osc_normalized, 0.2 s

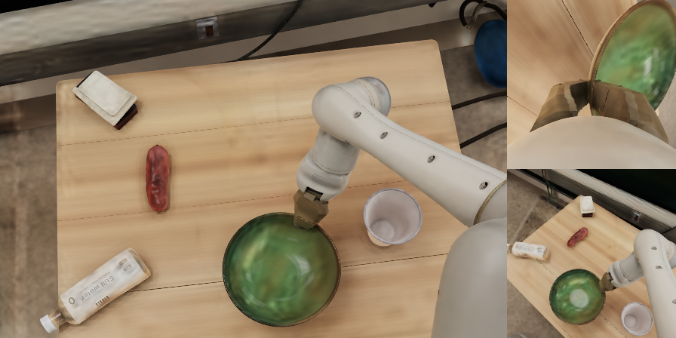R 494 -78 93, -47 29 -83, -70 45 55, 10. Camera 154 54 1334, 34 -4 -94, -12 -99 0

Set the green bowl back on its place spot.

[0.089, 0.019, -0.064, 0.007, 0.006, -0.260, 1.00]
